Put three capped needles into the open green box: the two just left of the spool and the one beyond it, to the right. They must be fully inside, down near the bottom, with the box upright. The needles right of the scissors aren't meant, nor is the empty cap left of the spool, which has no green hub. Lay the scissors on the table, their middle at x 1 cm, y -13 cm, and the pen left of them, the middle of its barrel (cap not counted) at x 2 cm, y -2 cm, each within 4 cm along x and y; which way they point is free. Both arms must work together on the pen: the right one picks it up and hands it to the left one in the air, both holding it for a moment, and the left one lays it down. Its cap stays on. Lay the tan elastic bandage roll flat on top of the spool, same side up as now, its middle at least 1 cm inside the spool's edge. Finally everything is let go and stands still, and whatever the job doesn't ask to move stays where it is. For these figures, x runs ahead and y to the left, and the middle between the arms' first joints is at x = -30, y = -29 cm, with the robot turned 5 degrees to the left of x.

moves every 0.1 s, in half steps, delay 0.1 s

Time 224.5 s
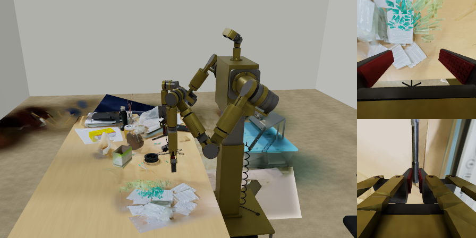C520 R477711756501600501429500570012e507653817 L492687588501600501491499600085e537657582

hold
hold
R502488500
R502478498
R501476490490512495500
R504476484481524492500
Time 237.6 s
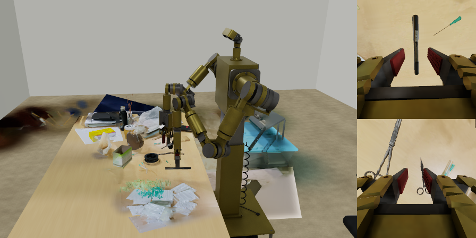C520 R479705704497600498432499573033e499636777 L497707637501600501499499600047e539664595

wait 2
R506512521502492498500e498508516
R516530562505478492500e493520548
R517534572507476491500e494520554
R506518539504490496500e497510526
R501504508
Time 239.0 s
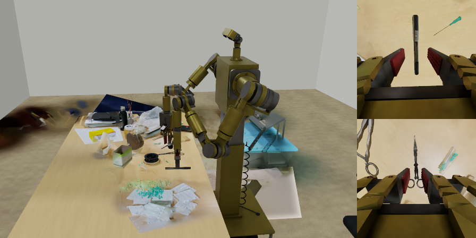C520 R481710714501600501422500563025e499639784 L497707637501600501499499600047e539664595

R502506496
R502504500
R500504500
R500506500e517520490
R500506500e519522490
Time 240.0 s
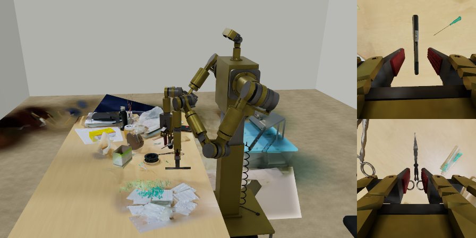C520 R482712714501600501422500562024e504646781 L497707637501600501499499600047e539664595

hold
hold
R500500500500500500476
R500500500500500500476
R500500500500500500486
R500500500500500500490
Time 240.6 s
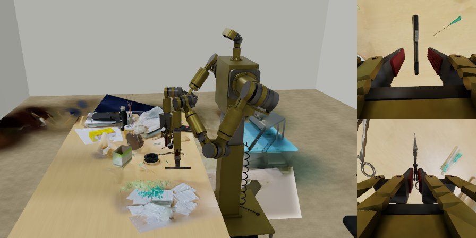C520 R482712714501600501421500562010e504646781 L497707637501600501499499600047e539664595

R500500500500500500490
R502500500500500500490
R502490498
R500480498
R503480494498504498490
R505480490496508498490
R505482488490516495490
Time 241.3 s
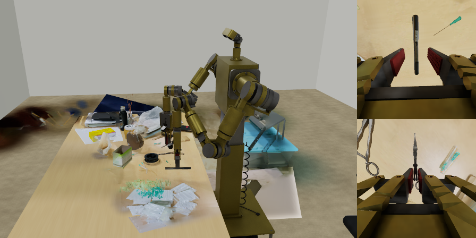C520 R482709714502600501423501564010e504646781 L497707637501600501499499600047e539664595

R507484487485524492490
R507484487485526490490
R507484487487526491490
R507484487487526491490
R507484487485526490490
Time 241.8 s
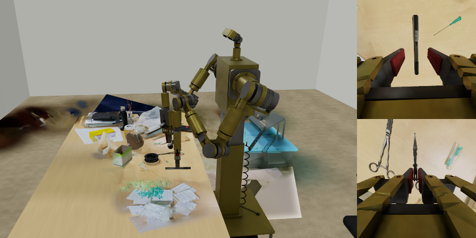C520 R484704710508599487440515579010e506649783 L497707637501600501499499600047e539664595

R505492492492516495490
hold
hold
hold
R508504483498502500490e503502494
R529512433492512497490e508502477
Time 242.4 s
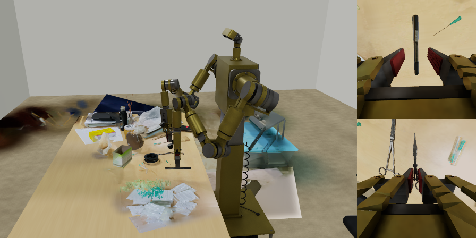C520 R485703708509598481449521583010e508651783 L497707637501600501499499600047e539664595

R557518379489522493490e515498453
R578516353487526491490e520496440
R588512350485526490490e525496438
R577506375487522493490e521496450
R552502423492512495490e513494467
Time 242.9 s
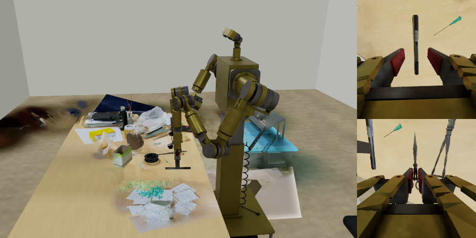C520 R502706675510594467471534589011e512651772 L497707637501600501499499600047e539664595

R521500472e505498486
R504500496
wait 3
R500504500
R500506500
R500506500
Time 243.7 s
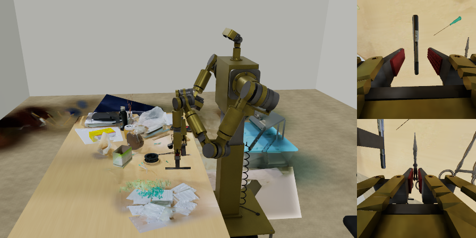C520 R507707668510593465474537589011e514650768 L497707637501600501499499600047e539664595

R500506500
R500504500e515512494
R498504500e517514492
hold
R502504500
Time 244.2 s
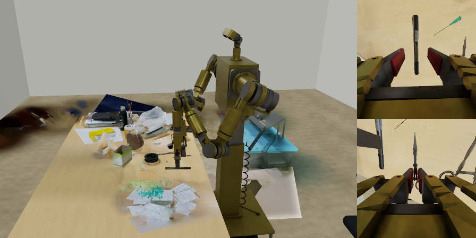C520 R506708668510593464474537589011e516652768 L497707637501600501499499600047e539664595

R500504500
R500504500
R500504500
R500506500
R500506500
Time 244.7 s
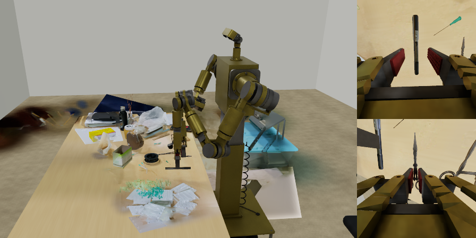C520 R506709668510593464474537589011e516652768 L497707637501600501499499600047e539664595

R500504500
R500504500
hold
hold
hold
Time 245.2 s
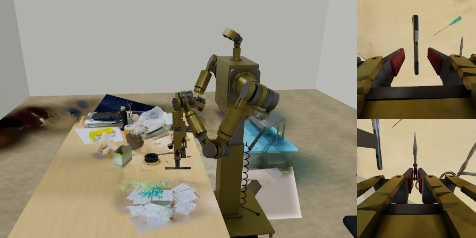C520 R506710668510593464474537589011e516653768 L497707637501600501499499600047e539664595

hold
R500500502500500500514
R500498500500500500513
R500486500500500500512
R500476500500500500505
R500472500
R500472498
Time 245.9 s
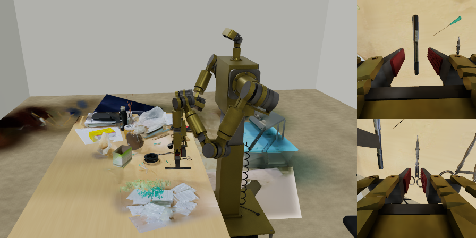C520 R507707668510593465474536590021e515652767 L497707637501600501499499600047e539664595

R498482498
R498496500
hold
hold
R494494519502502498500e491498511
R475484570508504497500e468490539
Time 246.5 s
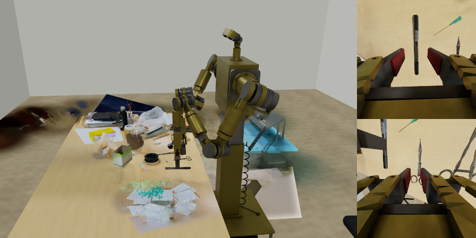C520 R506704669511593465475536590021e511648772 L497707637501600501499499600047e539664595

R450466631517506496500e442476574
R434440684523508496500e424458607
R429412718524508503500e420436628
R433392736525506509500e427418641
R442384741527504513500e441406639
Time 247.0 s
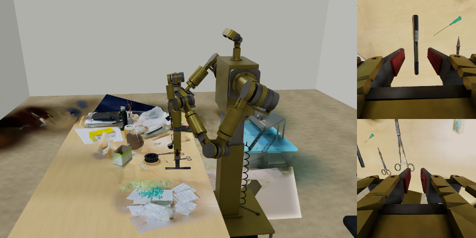C520 R492686719511598485481517597021e497637795 L497707637501600501499499600047e539664595

R457388721527502515500e461408625
R472408674522502516500e480422596
R485442605513502511500e492452559
R494480540504502504500e497482524
R497496506
